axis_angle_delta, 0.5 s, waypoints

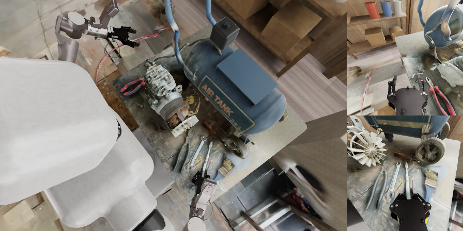R 217 -258 20, 68 44 -59, 51 -86 -6, 13. L 360 428 156, 75 -35 -57, -41 -91 2, 70. Camera 128 -148 896, 17 21 -96, 77 -63 0

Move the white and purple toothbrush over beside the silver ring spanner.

right position: -0.1 -0.1 -0.2; rotation: -0.20 0.70 -0.68 0.3; gripper: 3.6
left position: -0.5 -1.1 -0.4; rotation: 0.21 -0.79 -0.58 1.8; gripper: 3.6
